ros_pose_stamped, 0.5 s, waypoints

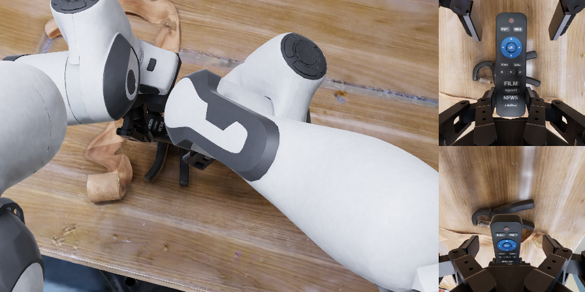R 537 126 128, -1 45 -89, -100 0 1, 85. L 545 209 122, -1 -18 -98, -100 1 0, 39. Camera 117 -14 1043, 41 10 -91, 23 -97 0
right_pose: {position: {x: 0.5374, y: 0.1257, z: 0.1278}, orientation: {x: -0.687, y: 0.689, z: 0.167, w: 0.161}}
right_gripper: {position: 0.0846}
left_pose: {position: {x: 0.5445, y: 0.2093, z: 0.1217}, orientation: {x: 0.700, y: -0.708, z: 0.063, w: 0.067}}
left_gripper: {position: 0.0387}

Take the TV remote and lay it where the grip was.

right_pose: {position: {x: 0.5403, y: 0.1266, z: 0.1244}, orientation: {x: -0.688, y: 0.688, z: 0.167, w: 0.163}}
right_gripper: {position: 0.0850}
left_pose: {position: {x: 0.5416, y: 0.2086, z: 0.1249}, orientation: {x: 0.703, y: -0.705, z: 0.063, w: 0.063}}
left_gripper: {position: 0.0002}
